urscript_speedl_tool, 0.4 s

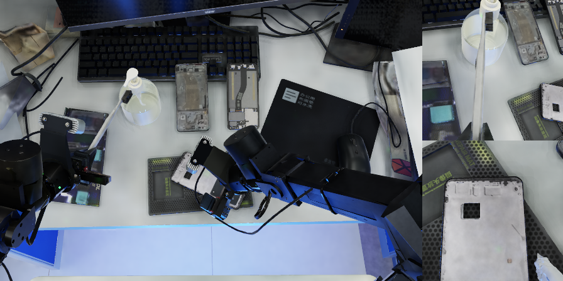R 15 834 270, -52 83 22, 42 2 91, 87. L -215 717 284, 33 62 71, 94 -18 -29, 7. Camera 866, 1 92 39, 100 -1 0

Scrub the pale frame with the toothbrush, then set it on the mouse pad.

speedl(in_tool([0.006, 0.001, 0.029, 0.00, 0.00, 0.00]), a=5) # right
rq_move(0) # right
speedl(in_tool([0.000, 0.000, 0.000, 0.00, 0.00, 0.00]), a=5) # left
rq_move(254) # left
